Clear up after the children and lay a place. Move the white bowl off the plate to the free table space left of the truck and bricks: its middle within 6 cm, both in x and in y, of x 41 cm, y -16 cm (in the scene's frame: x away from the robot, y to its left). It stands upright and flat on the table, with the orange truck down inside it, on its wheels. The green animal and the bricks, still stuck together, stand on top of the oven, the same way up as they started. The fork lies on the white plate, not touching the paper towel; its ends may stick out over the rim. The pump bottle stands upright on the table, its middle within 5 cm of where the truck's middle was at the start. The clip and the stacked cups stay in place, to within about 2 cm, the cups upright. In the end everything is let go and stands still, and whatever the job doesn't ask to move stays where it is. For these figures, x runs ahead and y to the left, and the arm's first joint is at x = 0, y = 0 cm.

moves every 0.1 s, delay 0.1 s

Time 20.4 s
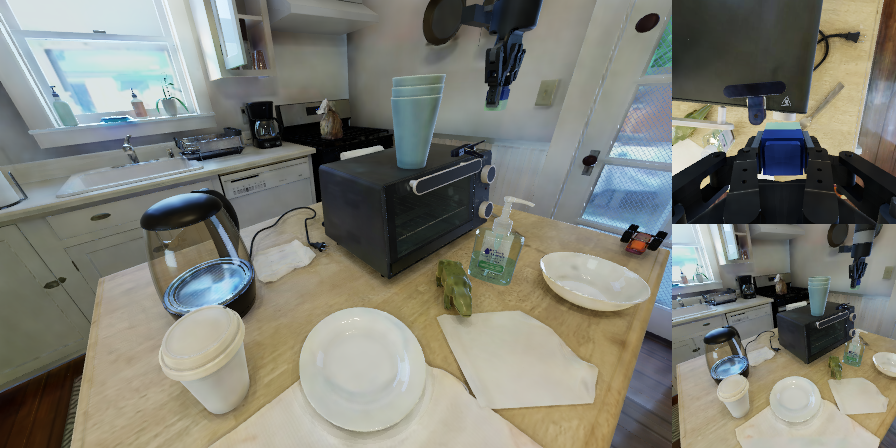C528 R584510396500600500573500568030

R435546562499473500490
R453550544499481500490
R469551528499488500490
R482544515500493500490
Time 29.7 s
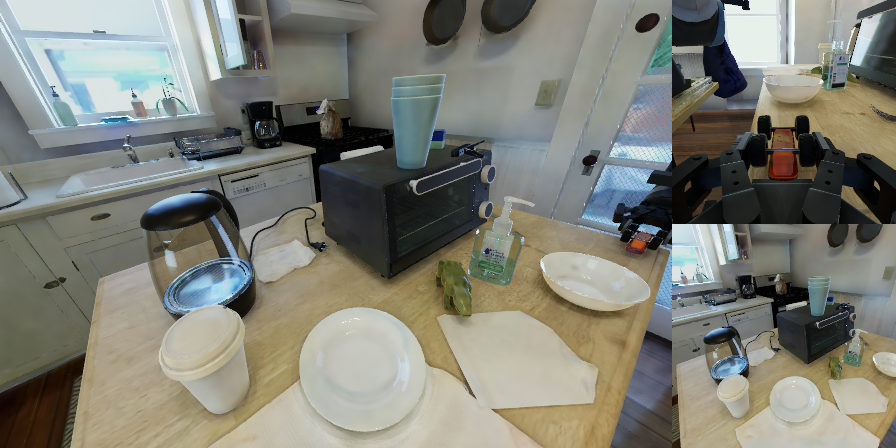C528 R662577363417514446445501584051

R482455491475511470490
R474462487466515464490
R469469484460519459490
R464477481457521457490
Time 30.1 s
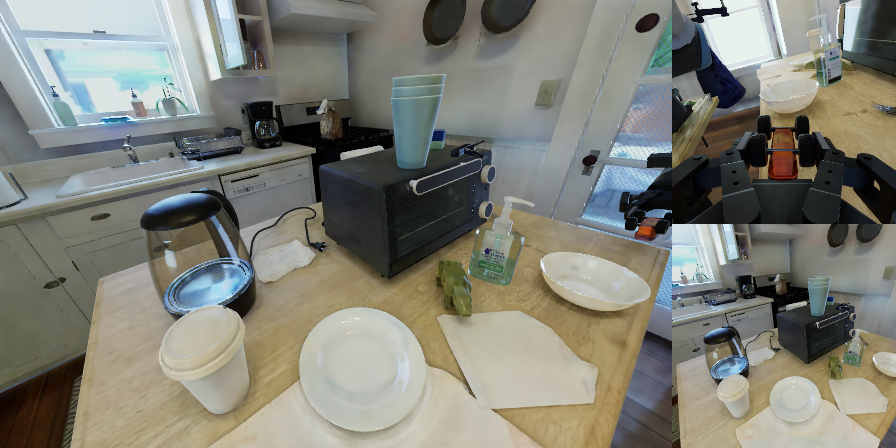C528 R659567361418523448454528585051

R461482479455523456490
R459485478455524456490
R458488477455524455490
R457490476455524455490
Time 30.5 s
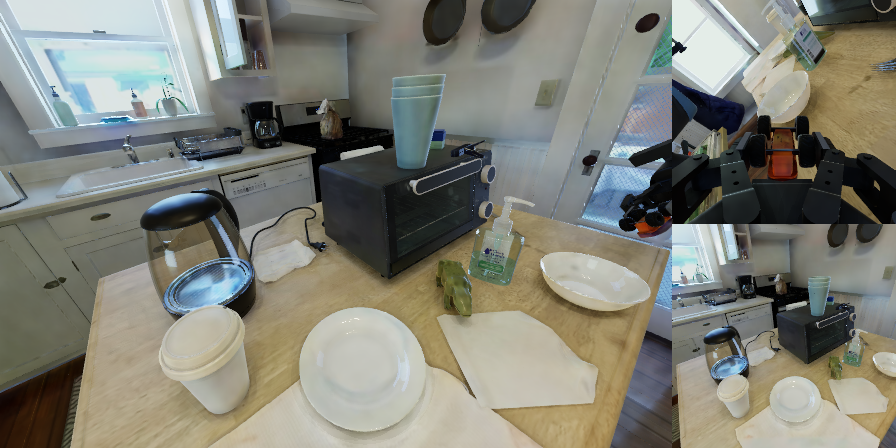C528 R650562356419534452487569571051

R457492476454524455490
R457493476453525457490
R457495476453527459490
R458497476452529462490
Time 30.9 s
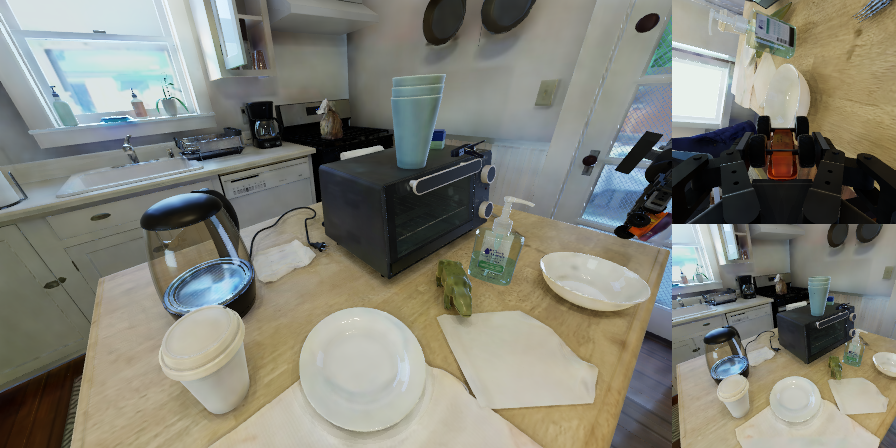C528 R640559351424545453528588538051

R458498476452531464490
R458500477452533465490
R458501477452534465490
R458502477452534466490
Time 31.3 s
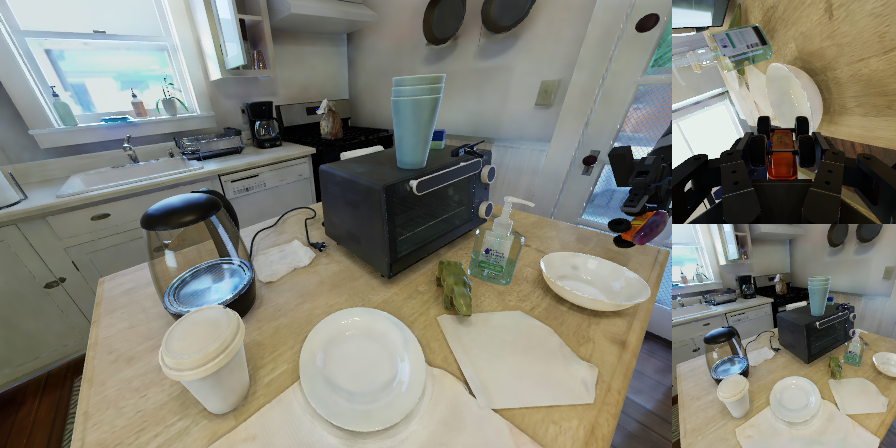C528 R629559345427549452559580492051

R458503477452534466490
R459505477452534466490
R460506478452534466490
R463510479457530470490
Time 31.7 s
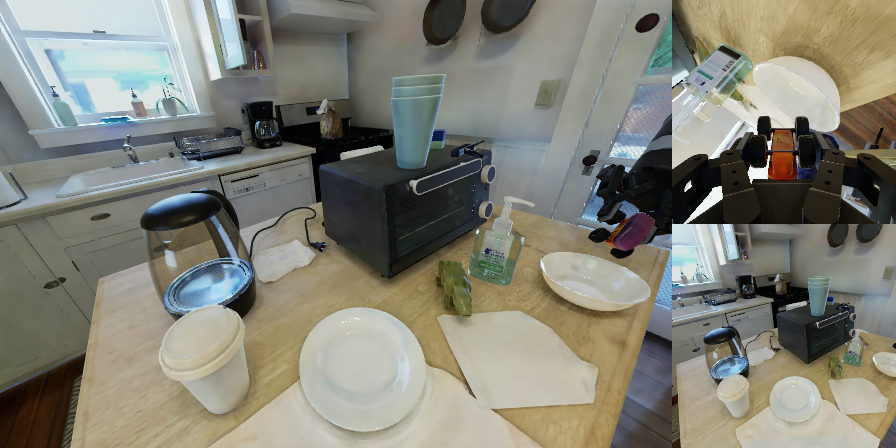C528 R619559340428550453569548446051

R466514481463526474490
R469524481472520481490
R471533482480514486490
R476536484487509491490
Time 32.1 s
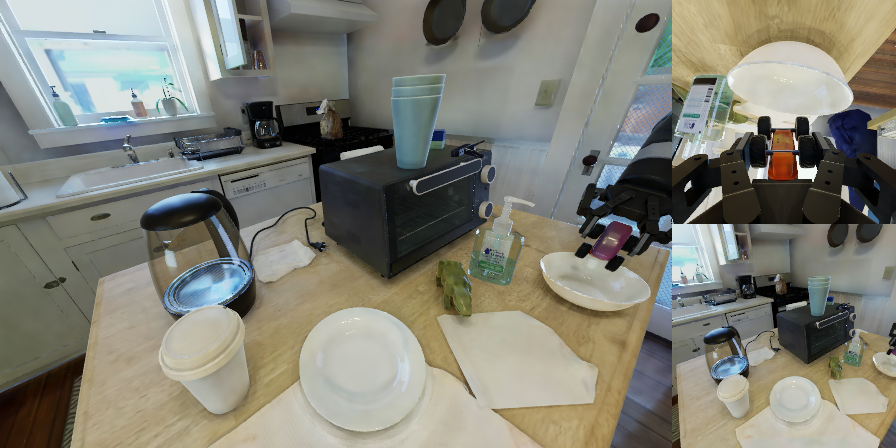C528 R611563336428551453560512421051

R480537486492506494490
R486533490495504497490
R491529493497502498490
R495521496
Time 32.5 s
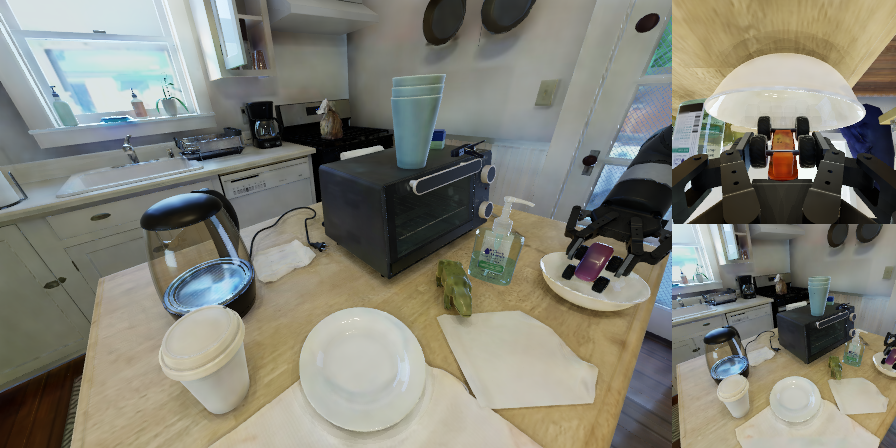C528 R606571333429552453556502417051

R498515497
R499509498
R499506498
R499504498
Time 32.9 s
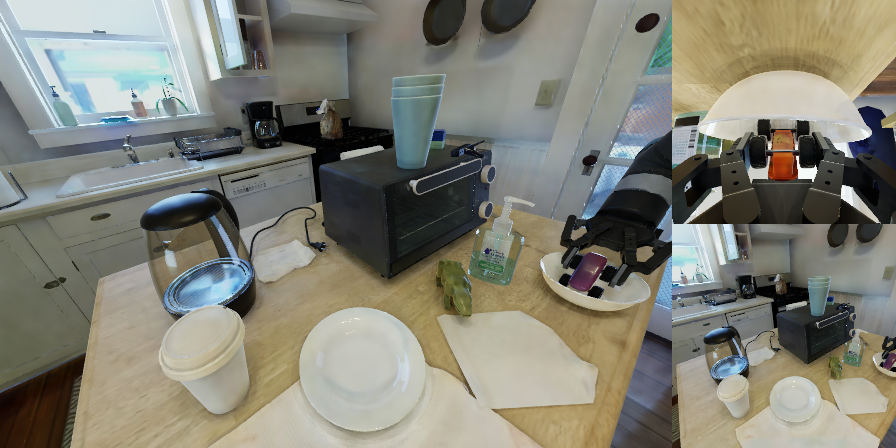C528 R605574332429552453555500417051

R499503498
R499502499
hold
hold
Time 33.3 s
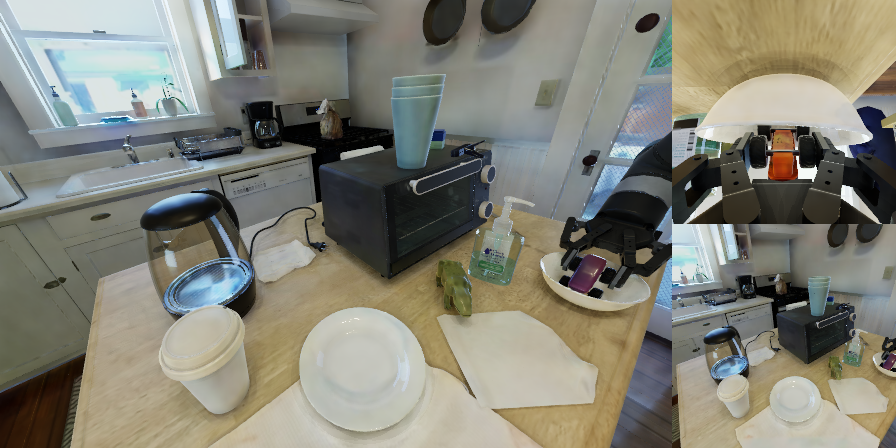C528 R605575332429552453555500417051

hold
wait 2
R501499500500500500515
R501499500500500500515
R501499500500500500515
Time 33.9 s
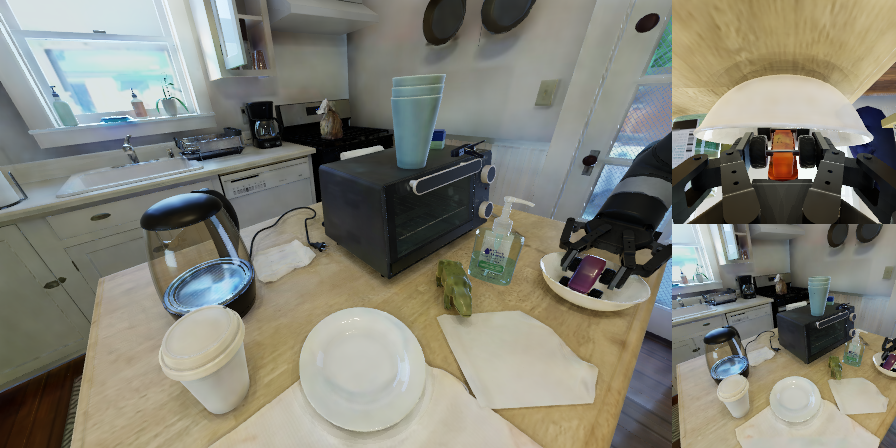C528 R605575332429551452555500417051

R501499500500500500515
R501499500500500500514
hold
R505487504
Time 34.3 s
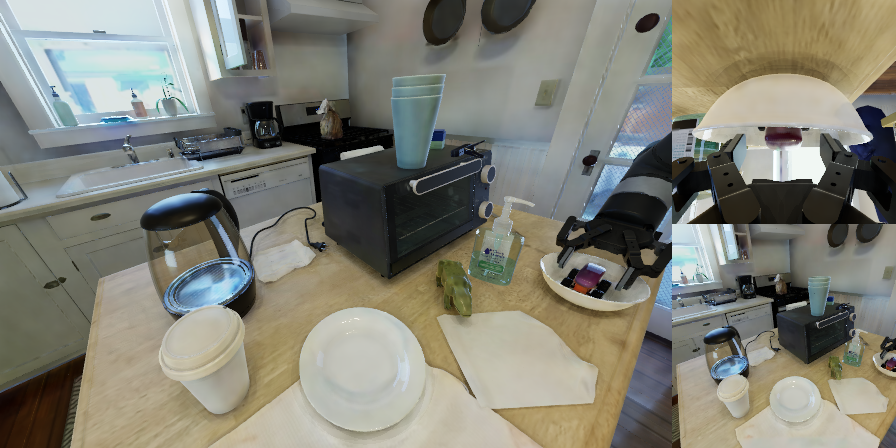C528 R605575331429551452555500417065

R510475507
R511463509502498500500
R510455510504496499500
R504451510511487498500
